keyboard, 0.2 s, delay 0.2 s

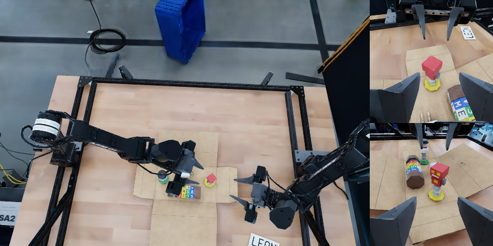R 185 903 126, -86 39 32, 33 -6 94, 52. L 54 878 167, 82 51 -26, -30 -1 -95, 50. Camera 992, 1 92 38, 100 -1 0

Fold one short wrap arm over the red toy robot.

R> d12 f11 s3 k2 q6 l4 L> a1 f1
